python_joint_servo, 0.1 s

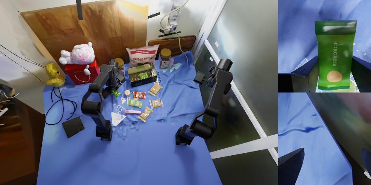R joints -25 79 74 -58 0 0, 293 -371 206, 41 -20 -89, -44 -90 0, 69. L joints -4 93 65 -61 -2 -56, 282 216 83, 2 4 -100, 79 -62 0, 36. Camera -192 17 963, 47 3 -88, 6 -100 0
right.servo_j([-0.442, 1.371, 1.292, -1.021, 0.007, 0.006])
right.gripper.move(0.069)
left.servo_j([-0.069, 1.626, 1.132, -1.056, -0.038, -0.975])
left.gripper.move(0.036)

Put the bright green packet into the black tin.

left.servo_j([-0.181, 1.722, 1.361, -1.162, -0.066, -0.981])
left.gripper.move(0.034)
